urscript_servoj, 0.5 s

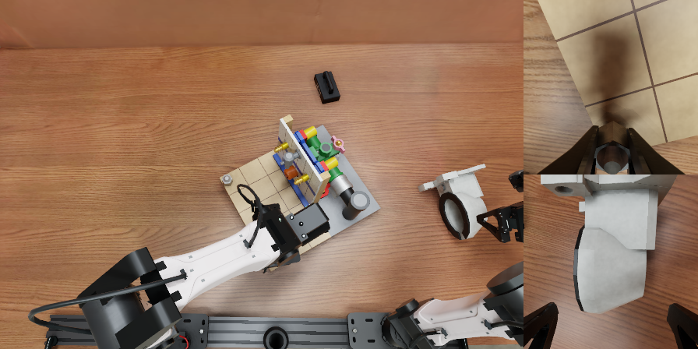R joints -58 100 75 -69 -27 -74, 225 -462 124, 35 29 -89, 29 -94 -19, 85. L joints -57 95 59 -53 -4 -68, 156 14 60, 6 3 -100, 16 -99 -2, 22. Camera 25 33 888, 36 0 -93, 0 -100 0
servoj([-1.0194, 1.7517, 1.3080, -1.1987, -0.4776, -1.2926]) # right
rq_move(24) # right
servoj([-1.0031, 1.6646, 1.0333, -0.9262, -0.0646, -1.1864]) # left
rq_move(196) # left

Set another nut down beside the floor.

servoj([-1.0149, 1.7429, 1.2559, -1.1483, -0.4826, -1.2877]) # right
rq_move(22) # right
servoj([-1.0117, 1.6743, 1.0474, -0.9276, -0.0757, -1.2023]) # left
rq_move(255) # left
